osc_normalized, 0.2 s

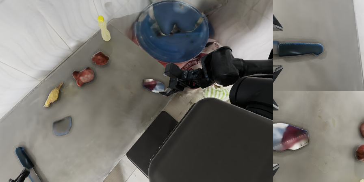R 240 -225 68, 54 28 -79, 46 -89 0, 92. L 437 517 80, 50 -7 -87, -13 -99 0, 64. Camera 192 28 763, 17 -19 -97, -75 -67 0

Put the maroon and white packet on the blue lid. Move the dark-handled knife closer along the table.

[0.043, 0.019, -0.063, -0.002, -0.017, 0.008, -0.72, 0.037, -0.007, -0.066, 0.002, -0.004, -0.001, -0.20]
